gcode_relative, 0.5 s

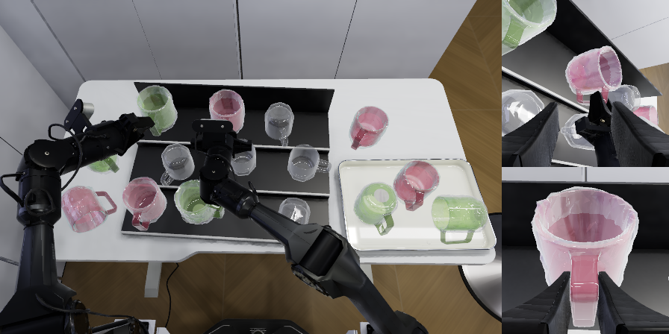R 480 86 154, 91 -2 -42, -3 -100 -1, 18. L 400 248 276, 70 -45 -56, 16 -67 73, 39. Camera -7 -7 881, 46 3 -89, 2 -100 -2

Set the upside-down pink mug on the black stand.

T1 G91 G1 X0.0 Y1.8 Z0.8 A0.0 B0.0 C0.0 S0.0
T2 G91 G1 X0.0 Y0.0 Z0.0 A0.0 B0.0 C0.0 S38.7
